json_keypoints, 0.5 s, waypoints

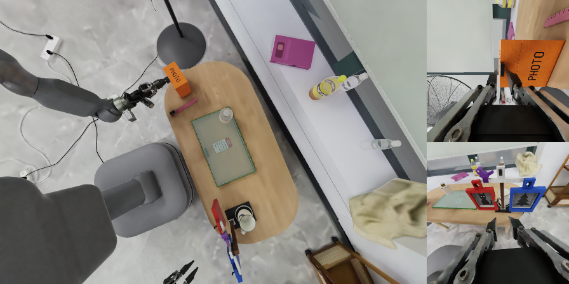R 167 -343 213, 81 15 -57, 19 -98 0, 29. L 318 462 136, 98 18 -5, -5 -1 -100, 21. Camera 411 54 841, 2 6 -100, 93 -37 0
{"right": {"points": [70.0, -361.1, 281.0, 162.3, -318.6, 212.6, 171.6, -366.8, 212.8]}, "left": {"points": [199.5, 440.5, 141.4, 316.5, 461.4, 115.0, 318.5, 461.6, 156.1]}}

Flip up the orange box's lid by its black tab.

{"right": {"points": [70.0, -361.0, 281.0, 162.1, -317.9, 212.6, 171.7, -367.4, 212.9]}, "left": {"points": [210.8, 441.3, 141.1, 327.9, 462.3, 115.4, 329.7, 462.6, 155.6]}}
